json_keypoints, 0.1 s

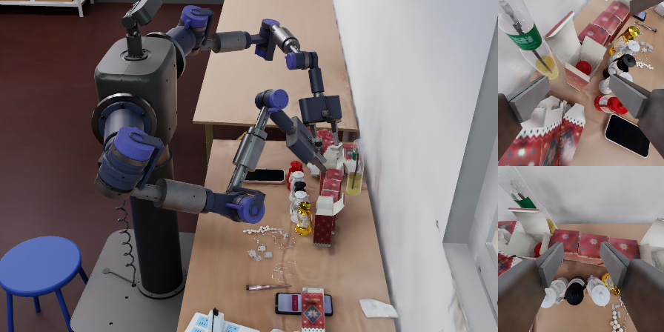R 524 55 204, 64 5 -76, 6 -100 -2, 46. L 539 222 182, 22 -58 -78, -85 -50 14, 75. Camera 448 -1558 1290, -9 82 -56, 99 11 0
{"right": {"points": [446.6, 48.7, 295.7, 521.8, 88.0, 204.7, 525.9, 22.5, 203.4]}, "left": {"points": [512.5, 291.9, 276.5, 498.0, 197.9, 189.1, 579.2, 246.0, 175.8]}}

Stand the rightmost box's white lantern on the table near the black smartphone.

{"right": {"points": [458.5, 19.8, 301.7, 525.1, 58.0, 203.7, 527.9, -7.8, 202.1]}, "left": {"points": [505.0, 273.6, 294.3, 503.1, 184.8, 200.6, 572.8, 248.5, 187.4]}}
